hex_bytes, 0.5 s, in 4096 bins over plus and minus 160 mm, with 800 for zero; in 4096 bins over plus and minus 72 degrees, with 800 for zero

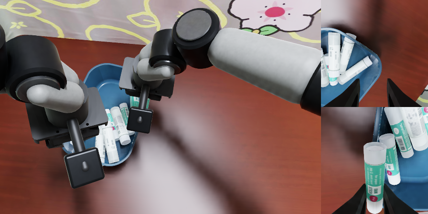R -7 508 264, -4 99 11, -99 -6 14, 18. L -132 427 132, -18 97 -15, -90 -23 -37, 29. Camera 601, 4 91 41, 100 -5 0

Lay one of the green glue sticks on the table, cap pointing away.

8904A47CD80C813762E1966958F80180B82F846ABA
